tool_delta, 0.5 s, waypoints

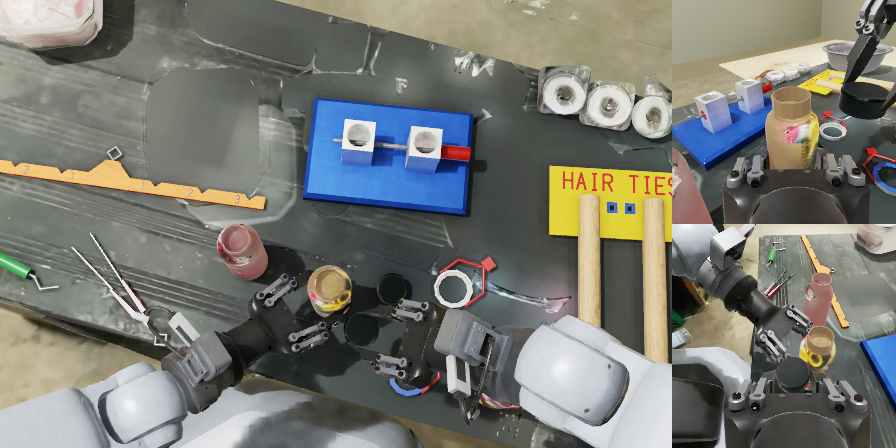R 33 975 91, -61 76 22, 33 -1 94, 42. L 1 1056 154, 74 42 52, 57 0 -82, 52. Camera 1134, 0 98 22, 100 0 0

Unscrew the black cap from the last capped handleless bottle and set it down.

R458474569486500517458 L500500500500500500460
